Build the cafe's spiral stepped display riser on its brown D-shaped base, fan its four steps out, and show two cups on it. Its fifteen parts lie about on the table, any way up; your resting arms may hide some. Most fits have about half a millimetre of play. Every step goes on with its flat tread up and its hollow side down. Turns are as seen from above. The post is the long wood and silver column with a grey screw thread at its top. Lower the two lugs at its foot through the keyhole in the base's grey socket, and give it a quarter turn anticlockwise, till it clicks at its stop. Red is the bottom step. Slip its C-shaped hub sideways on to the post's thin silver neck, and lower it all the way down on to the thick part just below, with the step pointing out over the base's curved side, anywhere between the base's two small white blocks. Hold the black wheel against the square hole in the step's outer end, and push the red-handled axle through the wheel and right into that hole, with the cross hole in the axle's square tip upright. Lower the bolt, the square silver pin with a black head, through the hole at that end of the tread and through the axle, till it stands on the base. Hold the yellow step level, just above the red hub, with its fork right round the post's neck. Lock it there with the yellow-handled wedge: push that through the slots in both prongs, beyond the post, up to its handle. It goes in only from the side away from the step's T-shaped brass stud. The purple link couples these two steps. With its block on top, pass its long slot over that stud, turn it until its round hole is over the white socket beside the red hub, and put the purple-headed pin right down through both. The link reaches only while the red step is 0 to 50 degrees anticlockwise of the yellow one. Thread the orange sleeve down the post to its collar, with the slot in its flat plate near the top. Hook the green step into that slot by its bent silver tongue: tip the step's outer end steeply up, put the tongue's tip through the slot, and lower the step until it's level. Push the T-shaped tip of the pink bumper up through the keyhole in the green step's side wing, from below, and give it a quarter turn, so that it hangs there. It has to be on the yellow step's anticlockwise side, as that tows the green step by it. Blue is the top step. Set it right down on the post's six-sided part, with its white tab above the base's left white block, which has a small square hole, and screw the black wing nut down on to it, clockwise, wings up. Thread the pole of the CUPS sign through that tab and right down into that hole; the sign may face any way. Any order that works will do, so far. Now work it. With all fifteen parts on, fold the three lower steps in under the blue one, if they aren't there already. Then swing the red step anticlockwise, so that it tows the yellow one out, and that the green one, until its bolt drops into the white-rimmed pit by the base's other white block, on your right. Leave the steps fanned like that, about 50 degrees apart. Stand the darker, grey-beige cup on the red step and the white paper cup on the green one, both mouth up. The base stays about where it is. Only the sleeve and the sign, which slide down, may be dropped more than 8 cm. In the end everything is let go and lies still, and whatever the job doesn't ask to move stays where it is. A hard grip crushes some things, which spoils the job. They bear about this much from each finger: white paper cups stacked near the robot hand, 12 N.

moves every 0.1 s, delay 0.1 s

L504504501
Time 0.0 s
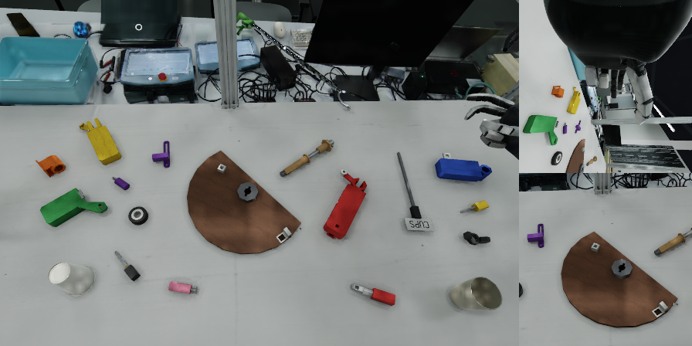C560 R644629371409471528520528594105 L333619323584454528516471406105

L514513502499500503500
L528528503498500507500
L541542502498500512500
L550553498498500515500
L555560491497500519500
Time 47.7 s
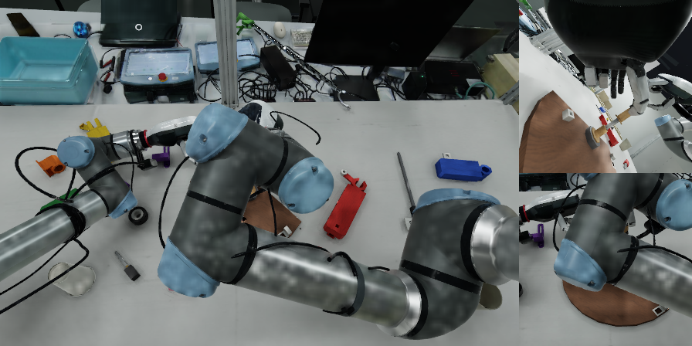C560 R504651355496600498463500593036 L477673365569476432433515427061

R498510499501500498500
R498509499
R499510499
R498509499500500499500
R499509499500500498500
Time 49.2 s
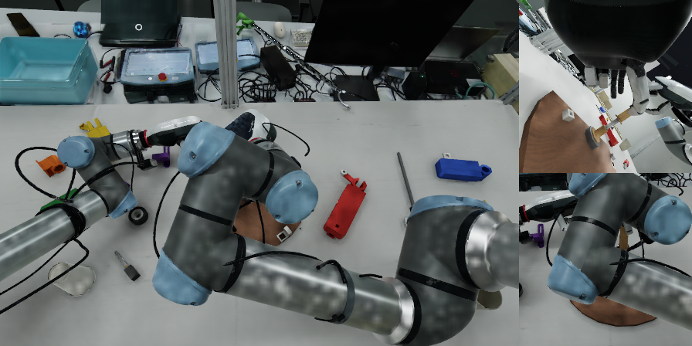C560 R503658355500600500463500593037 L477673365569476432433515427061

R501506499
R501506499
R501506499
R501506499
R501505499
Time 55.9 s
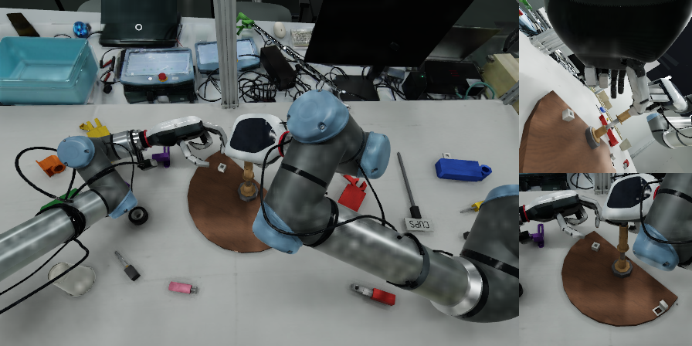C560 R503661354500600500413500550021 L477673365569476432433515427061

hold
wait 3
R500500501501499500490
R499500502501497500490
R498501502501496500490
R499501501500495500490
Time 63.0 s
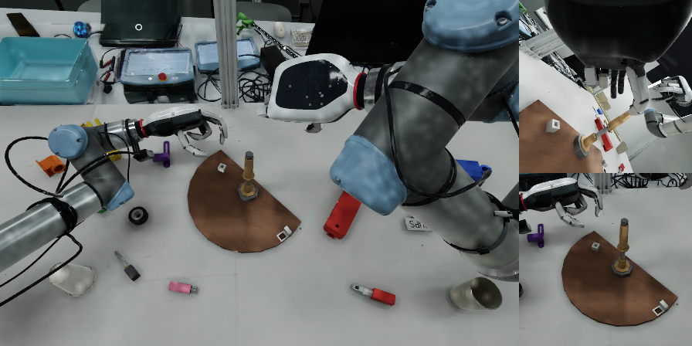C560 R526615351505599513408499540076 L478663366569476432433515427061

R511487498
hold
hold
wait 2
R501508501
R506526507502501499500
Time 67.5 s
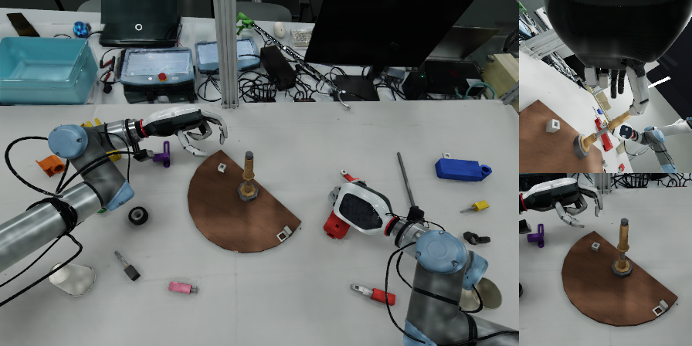C560 R583700345524590537416500554076 L478663366569476432433515427061

R502503502
R501503502
R500502502
R500502501500500499460
R500501501500500500460
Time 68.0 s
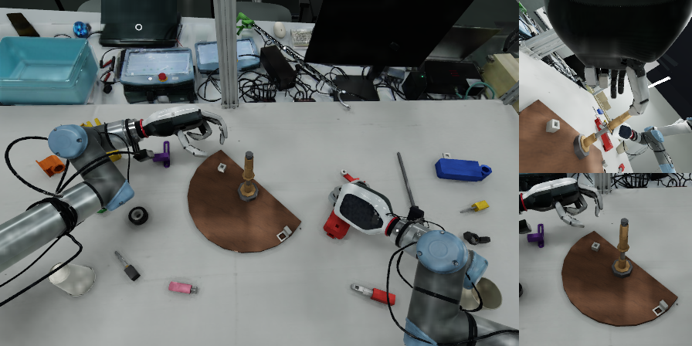C560 R584702346523590537416500554070 L478663366569476432433515427061

R500500501500500500460
R500500501500500500460
R501500501500500500460
R501500501500500500460
hold
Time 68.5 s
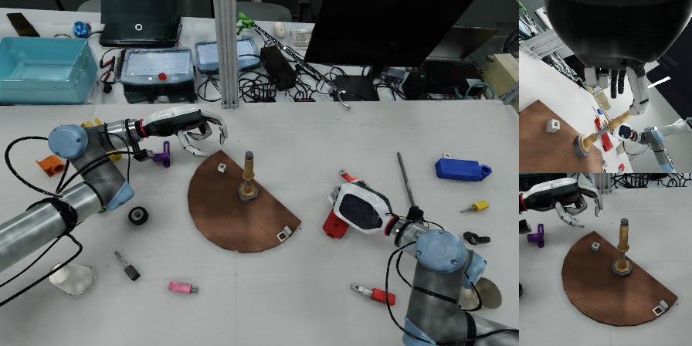C560 R583702346524590537416500554063 L478663366569476432433515427061

hold
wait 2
R500489500
R500477500
R499468500
R500468499
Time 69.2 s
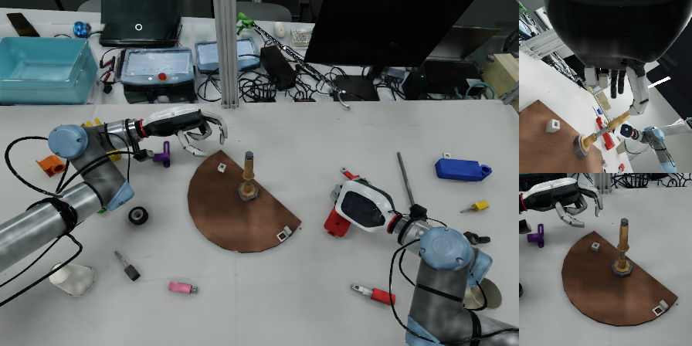C560 R584697346524590537416500554063 L478663366569476432433515427061

R500480499
R500490500
hold
hold
R478496492500496499490
R427483469500487498490
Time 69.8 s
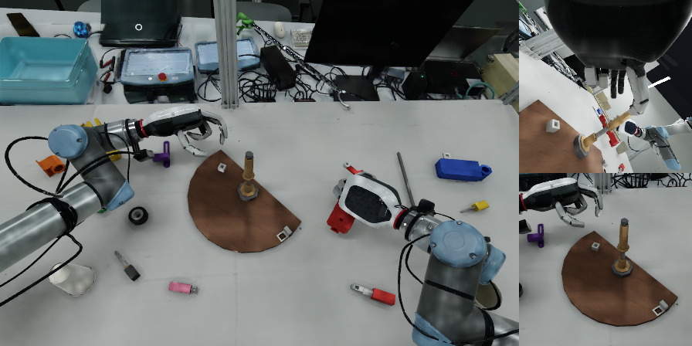C560 R584690346524590537416500553063 L478663366569476432433515427061

R369464437501475497490
R396469448501480499490
R396460437502478500490
R408456433502478500490
R417459440502480500490
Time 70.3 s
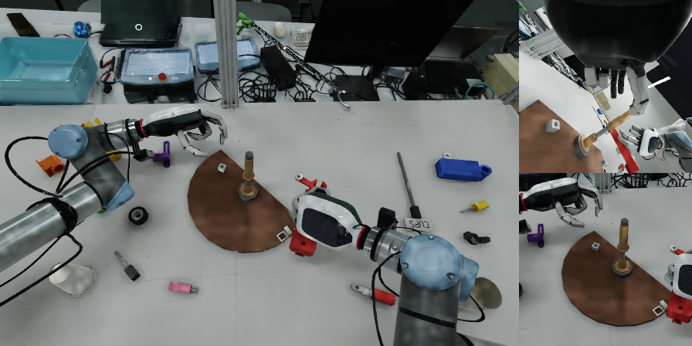C560 R541677324514589544404502527063 L478663366569476432433515427061

R456475463501489500490
R486492487500496500490
R488493489500497501490
hold
hold
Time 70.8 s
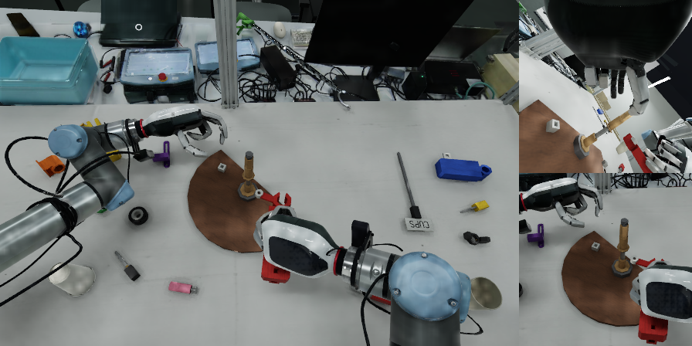C560 R524668310507588547401502512063 L478663366569476432433515427061

hold
hold
R495503502
R491506505500498500490
R488510508500497500490
R488509509501496500490
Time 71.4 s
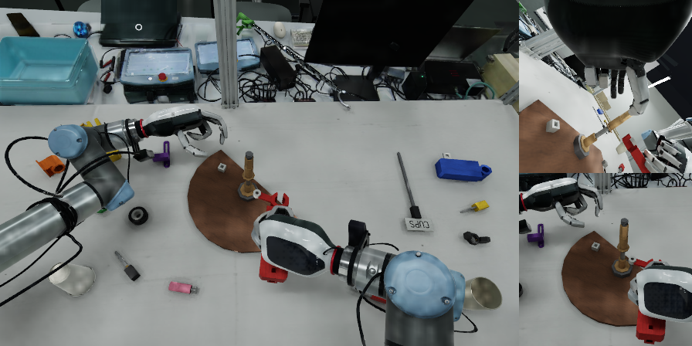C560 R522670311506588547401501511063 L478663366569476432433515427061

R488509508501497500490
R488509508
R489509508501498500490
R489509509501497501490
R489508509501497501490
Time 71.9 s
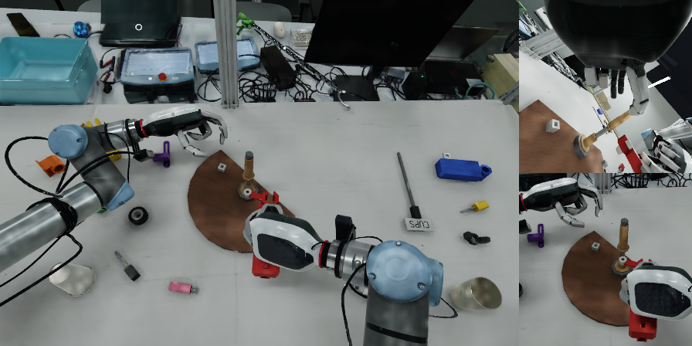C560 R517674314504588548400501507063 L478663366569476432433515427061

R489509509500497500490
R489509508501497500490
R489509509501497500490
R489508508
R490507508500498500490
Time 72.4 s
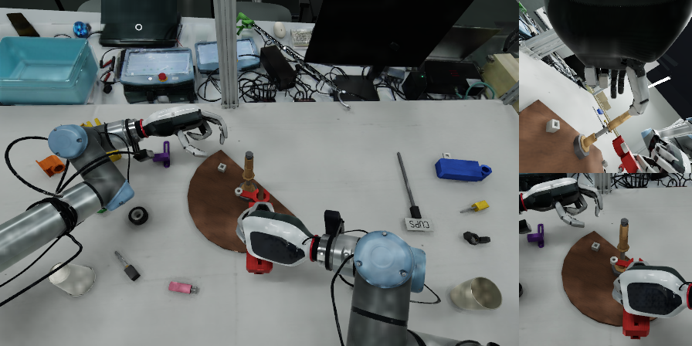C560 R512678318501587549400500502063 L478663366569476432433515427061

R491506506
R492506507501497500490
R493505506
R494504506
R495503505
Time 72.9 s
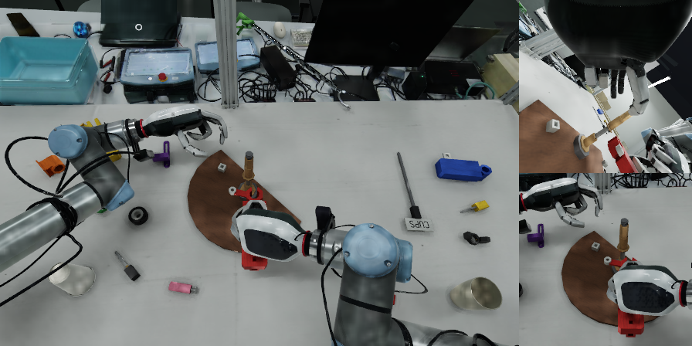C560 R508681320500587550400500499063 L478663366569476432433515427061

R496503506500499500490
R496502507
R497501507
R497501506
R498501505
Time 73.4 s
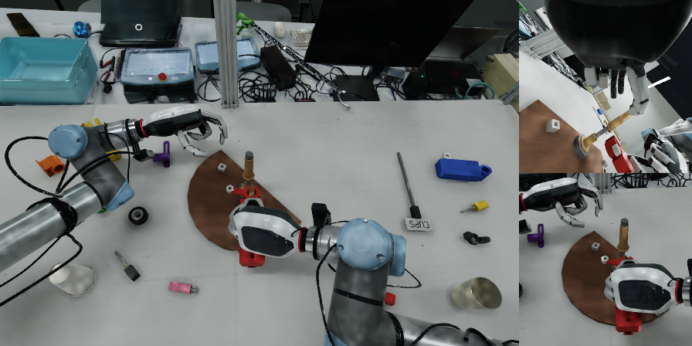C560 R507682322499587550400501498063 L478663366569476432433515427061

R498501505500499500490
R498501505
R498500505
R498500504
R498500504
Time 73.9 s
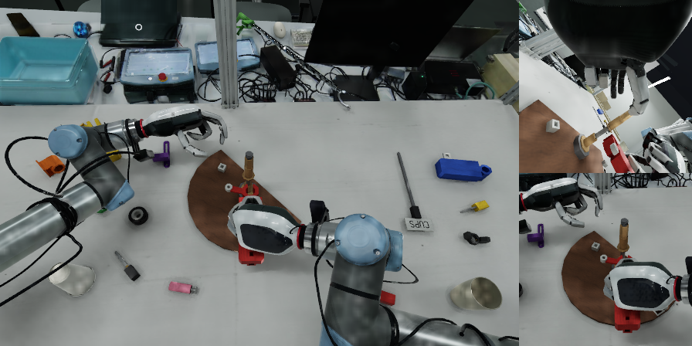C560 R506683324499587549400501497063 L478663366569476432433515427061

R498501503
R498501503
R499500503501499501490
R499500504
R499500504
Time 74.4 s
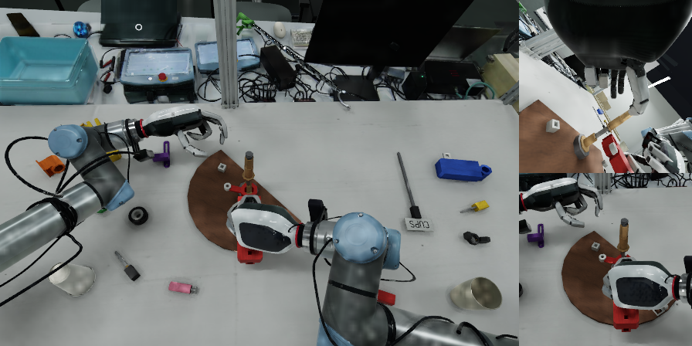C560 R505683325498587550400500496063 L478663366569476432433515427061

R499502504
R498501504
R499501504
R499500503
R499500502
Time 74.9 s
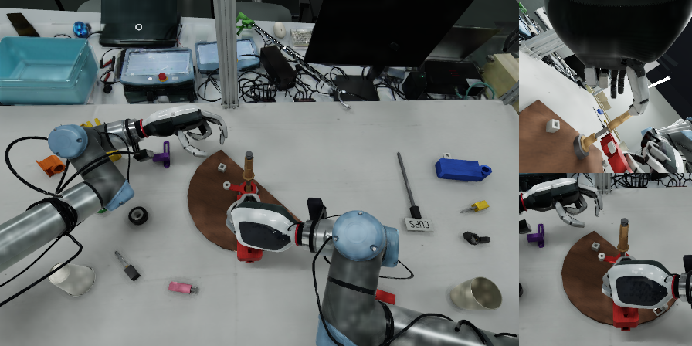C560 R505684326498587550400500496063 L478663366569476432433515427061

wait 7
R500500501
R501500502
R501501503499500501490
R501501503
R501502502499500502490
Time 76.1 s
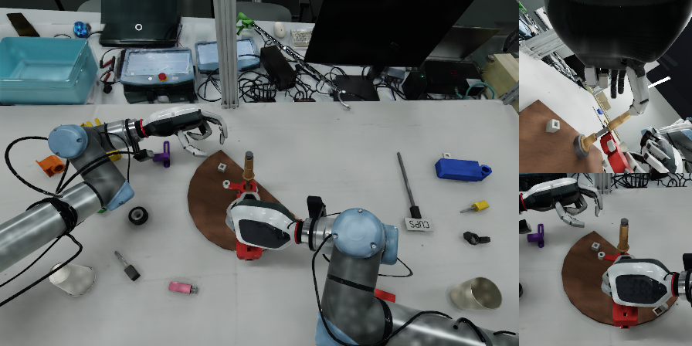C560 R504684327497587550400499496063 L478663366569476432433515427061

R502502502
R502503502
R502502503
R501502502
R501501502
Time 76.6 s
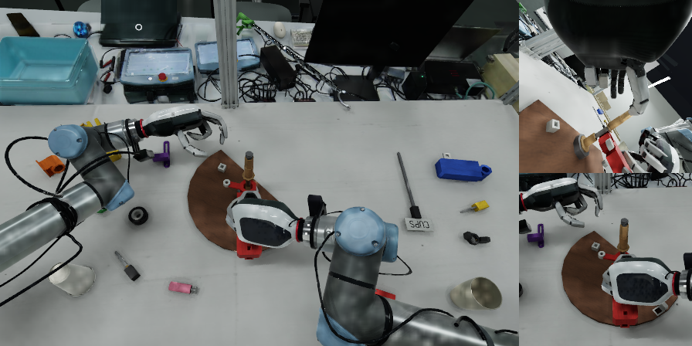C560 R505684328496587549400498496063 L478663366569476432433515427061

R500500502
R500500502
R500500503
R500500502
R500500503
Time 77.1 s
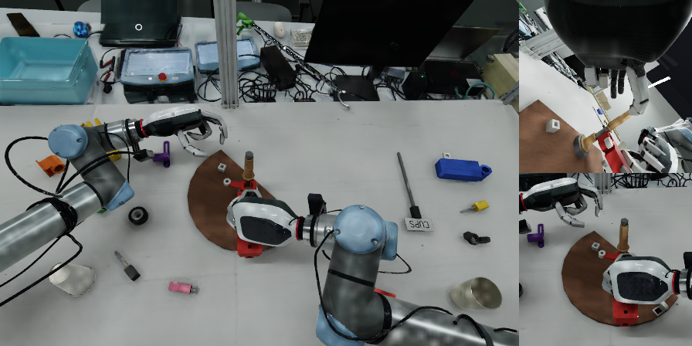C560 R505685329496587549400498496063 L478663366569476432433515427061

R500500502
R500500503
R500500503
R499500503
R500500503
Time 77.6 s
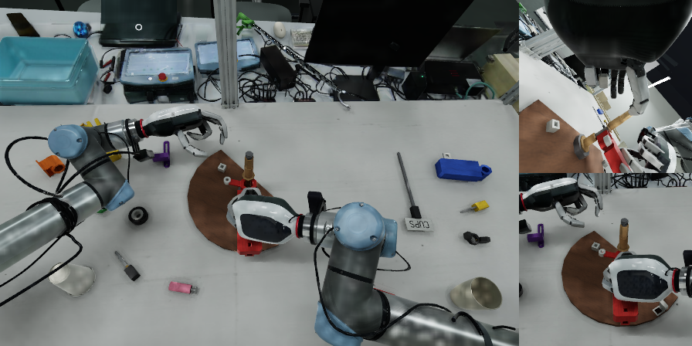C560 R505685330496587549400498496063 L478663366569476432433515427061

R500500502
R500500503
R500500502
R500500503
R500500502
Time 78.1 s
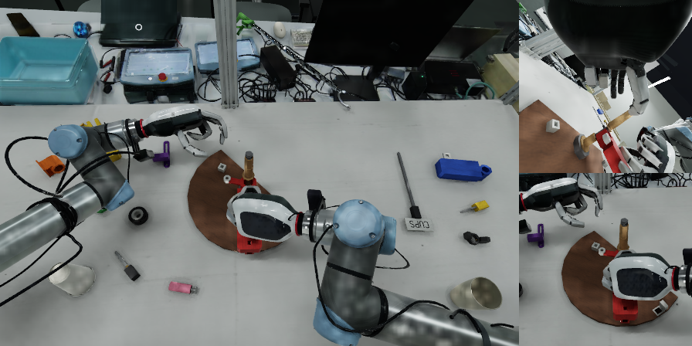C560 R505685332496587549400498496063 L478663366569476432433515427061

R500500503
R500500503
R500500503
R500500503
R499500502
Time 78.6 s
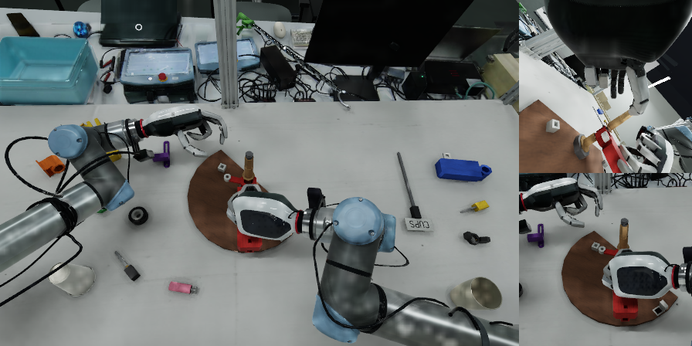C560 R505685333496587549400498496063 L478663366569476432433515427061

R500500503
R500500502
R500500503
R500500503
R500500503
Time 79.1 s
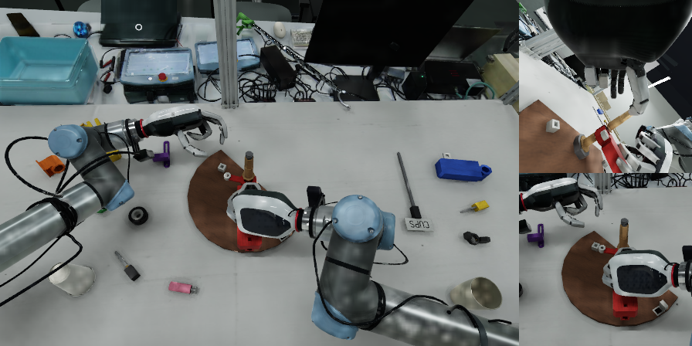C560 R505685334496587549400498496063 L478663366569476432433515427061

R500500502
R499500502
R499500503
R500500503
R500500503
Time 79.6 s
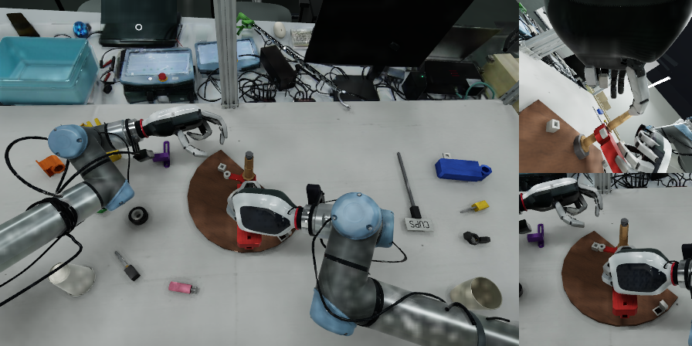C560 R505685335496587549400498496063 L478663366569476432433515427061

R500500503
R500500503
hold
hold
hold
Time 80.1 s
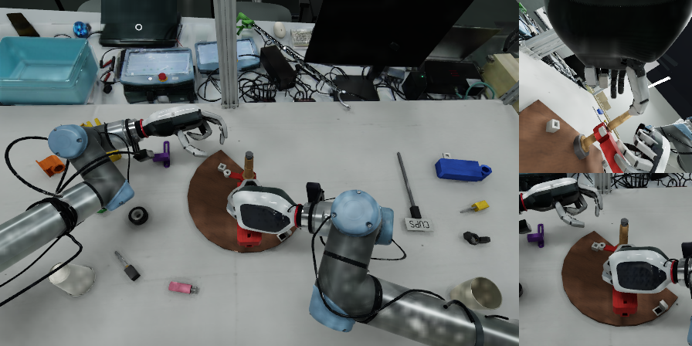C560 R505685336496587549400498496063 L478663366569476432433515427061

hold
R500501499501500501490
R500502499503500501490
R501503498504500500490
R500503497503500500490
R500503497503500500490
R500503497
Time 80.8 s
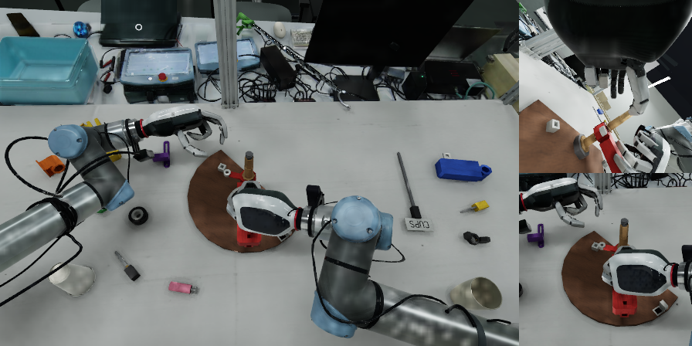C560 R504685336495585553400497496063 L478663366569476432433515427061

R501503497503500500490
R500503497503500500490
R500503497503500500490
R500503497503500500490
R501504498503500500490
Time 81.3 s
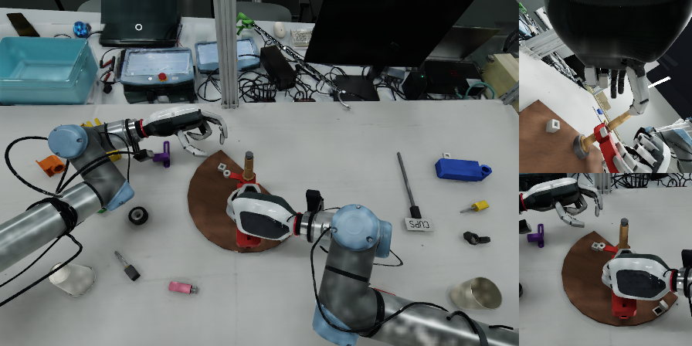C560 R504686336495582557400497496063 L478663366569476432433515427061

R501504497503500500490
R500503498503500500490
R501504497503500500490
R500503498503500500490
R501505497503500500490
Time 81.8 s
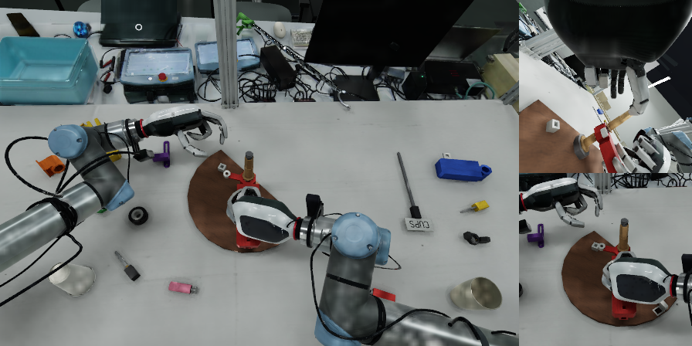C560 R504687335495579561400497496063 L478663366569476432433515427061

R501504497
R501505497503500500490
R501504498
R500504498
R501504499
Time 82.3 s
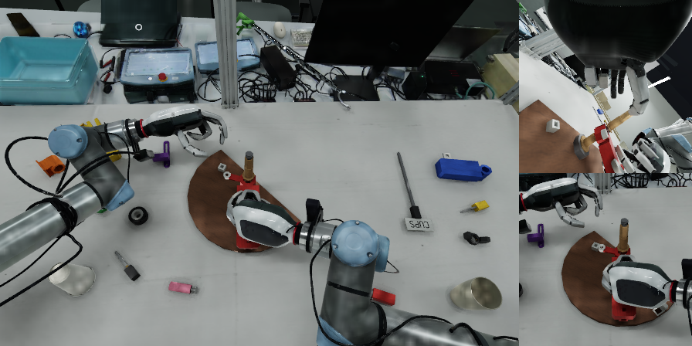C560 R504688334495577564400497496063 L478663366569476432433515427061

R501505499
R501504499
R501503500
R501502500498500500490
R501501501
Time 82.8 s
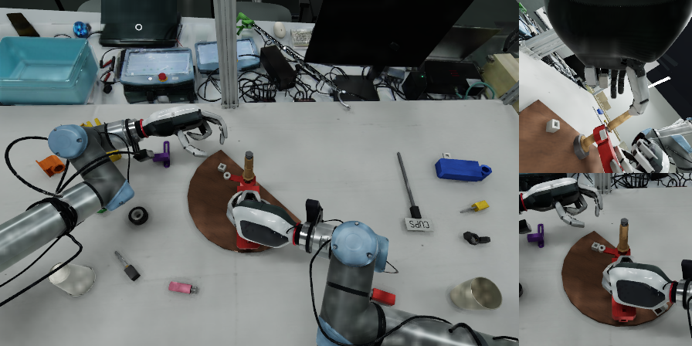C560 R504689335495577564400497496063 L478663366569476432433515427061

R500501501
R500499502498500499490
R500499502497500499490
R500500500500500500490
R500500500500500500490
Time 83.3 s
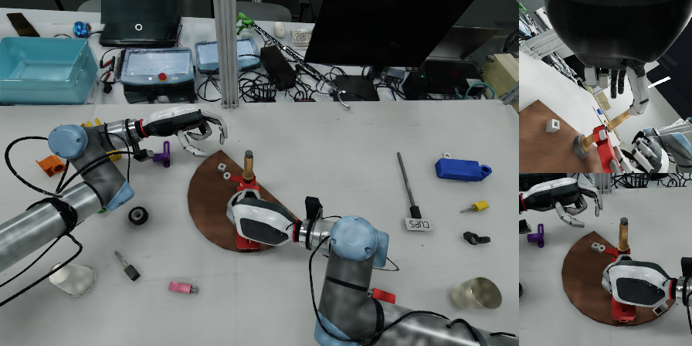C560 R504689335495579561400497496063 L478663366569476432433515427061

hold
hold
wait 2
R501500499
R501499499499500500490
R502498498
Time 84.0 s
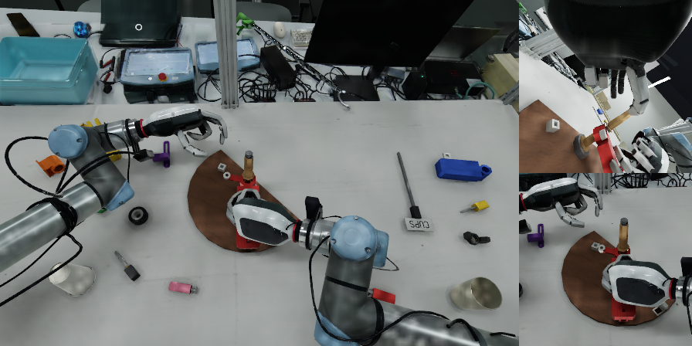C560 R504689335495579561400497496063 L478663366569476432433515427061

R501498498498499500490
R501499499
R501501500
R500502500
R500503500
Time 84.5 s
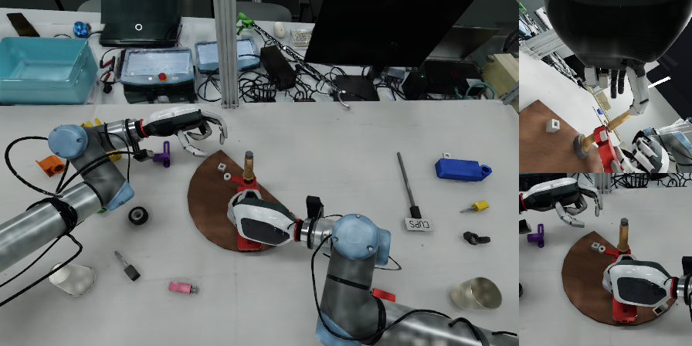C560 R505689334495580560400497495063 L478663366569476432433515427061

R500503500
R500502501
R500501502499500500490
R500500502498500500490
R499499502
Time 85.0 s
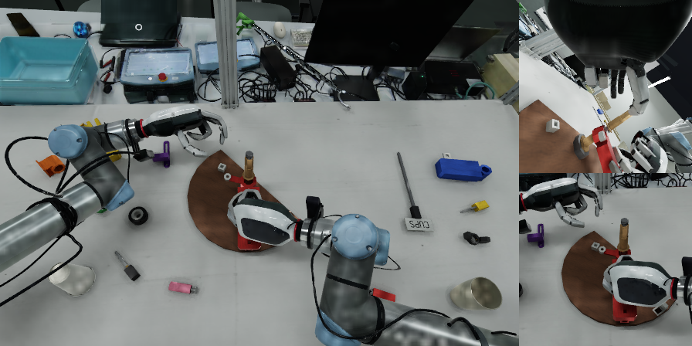C560 R505690335495580559400497495063 L478663366569476432433515427061

R499498502498500500490
R499497502497500500490
R500496502496500500490
R500497502496500500490
R499496502496500500490
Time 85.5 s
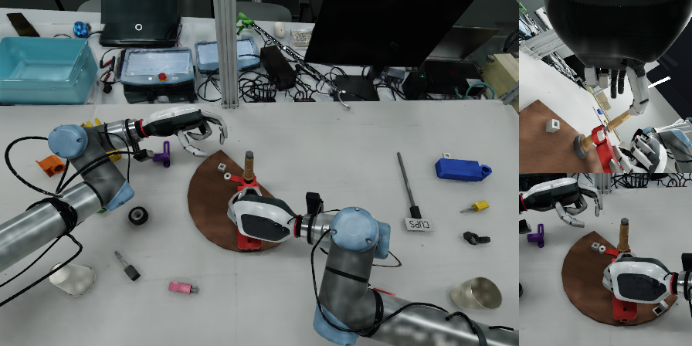C560 R505689335495583555400497495063 L478663366569476432433515427061

R499496502496500500490
R499497502
R500498502498500500490
R499497502497500500490
R500497502496500500490
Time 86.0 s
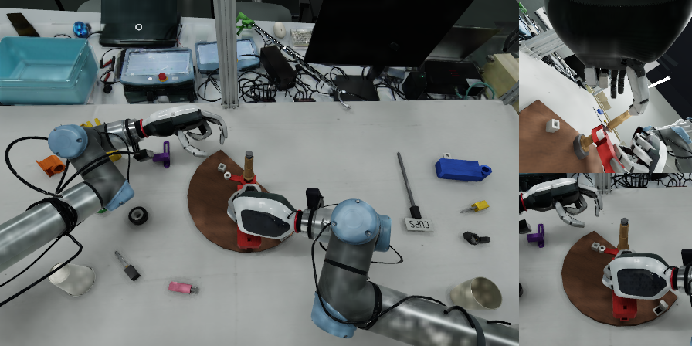C560 R505688336495586551400497495063 L478663366569476432433515427061

R499496502496500500490
R500497502496500500490
R499497502496500500490
R500498502493500499490
R499498502491500499490
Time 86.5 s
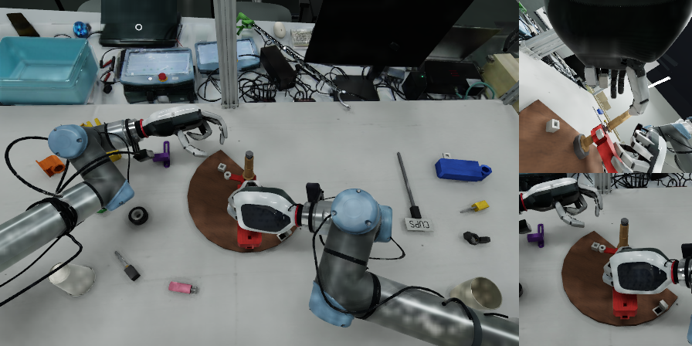C560 R505687336495589545400497496063 L478663366569476432433515427061

R500499501493499499490
R501500500497497500490
R503501500499496500490
R503501500499495500490
R502501499
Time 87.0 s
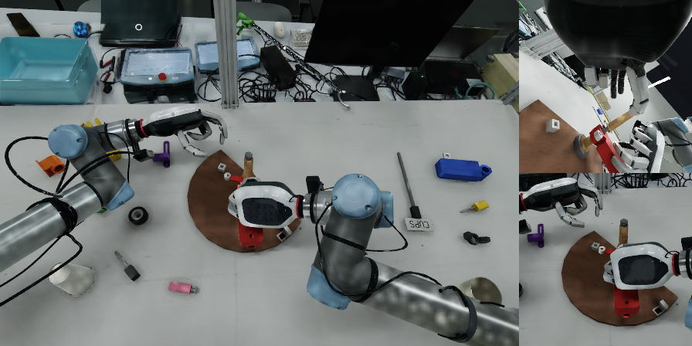C560 R505687337495592539400497493063 L478663366569476432433515427061

R500501499500500500490
R499501499500503500490
R498502499500504500490
R497501498500504500490
R497501498500504500490
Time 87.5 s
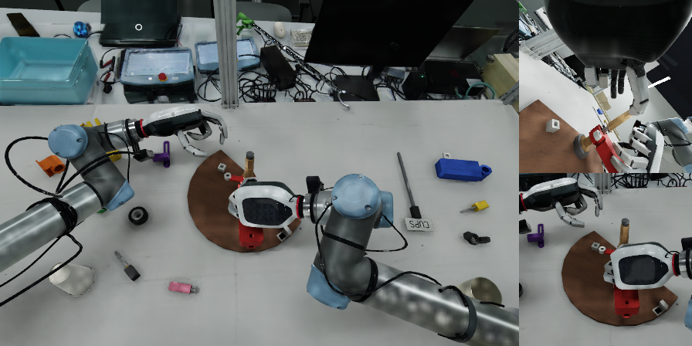C560 R505687337495592539400497494063 L478663366569476432433515427061

R497501498499503500490
R497501498499503500490
R497502498499503500490
R497502499500504500490
R498502498
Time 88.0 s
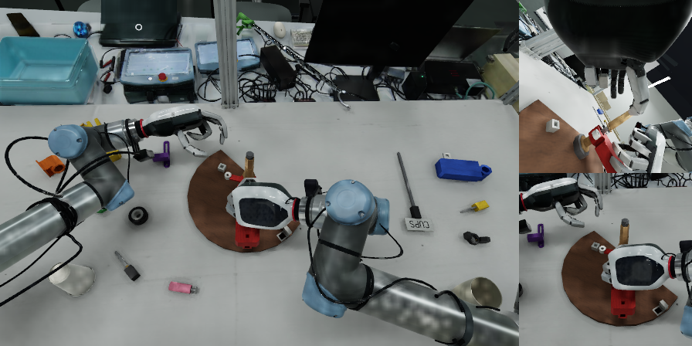C560 R504688337497592539400497500063 L478663366569476432433515427061

R499502498
R500503498
R500503499
R500504499500499500490
R501505498
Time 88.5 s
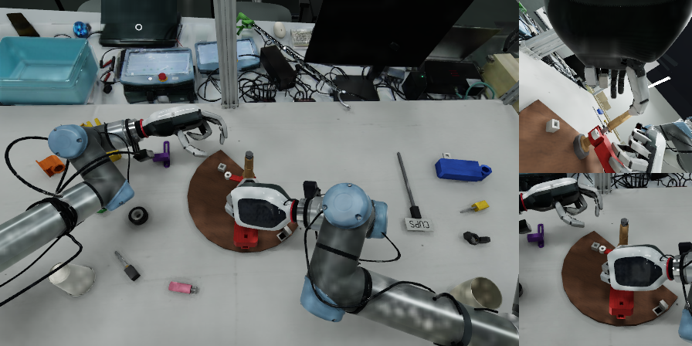C560 R504688337498592539400497501063 L478663366569476432433515427061

R501504498
R501504499
R500504499501499500490
R500505499
R501504498
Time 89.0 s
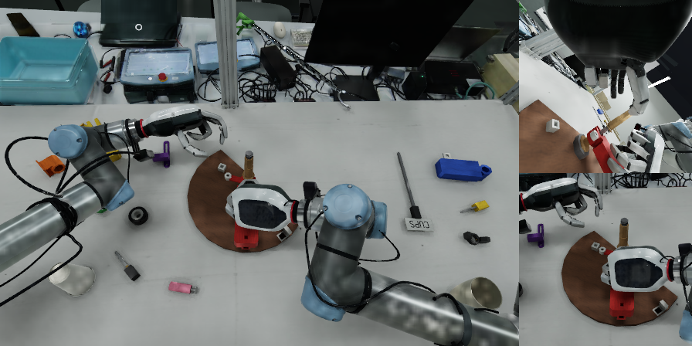C560 R504690337497592540400497500063 L478663366569476432433515427061

R501504499
R501504499
R500504499
R500504499
R500504499500499500490
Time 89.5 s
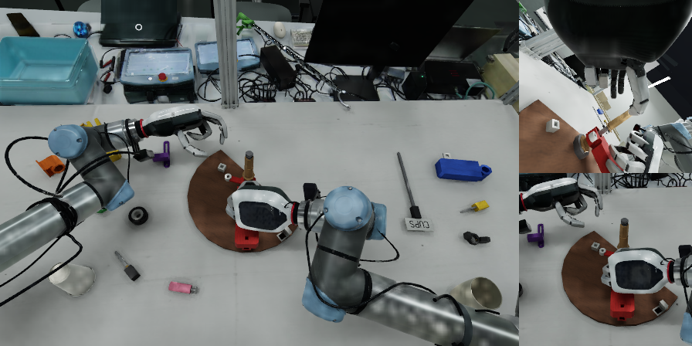C560 R504691336497592540400497500063 L478663366569476432433515427061

R501504499
R501504498
R501503499
R501504499500499499490
R500504499
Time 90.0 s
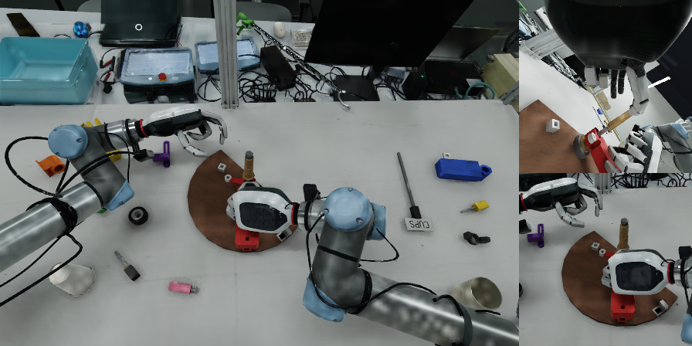C560 R504692336497592540400497499063 L478663366569476432433515427061

R500504499
R500503499500499500490
R501503499
R501503499
R501503500
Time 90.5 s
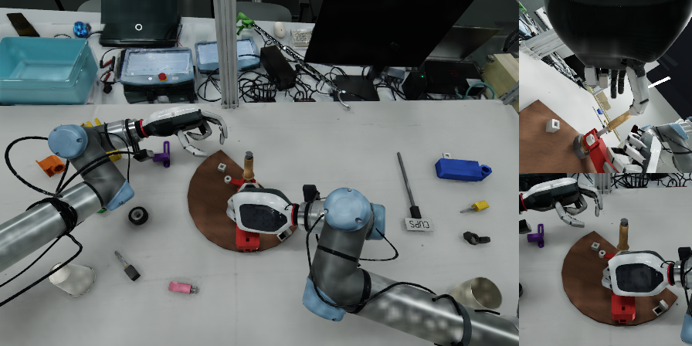C560 R504693336496591541400497498063 L478663366569476432433515427061

R501504500
R501504499501499500490
R501503499
R500503499
R500504499
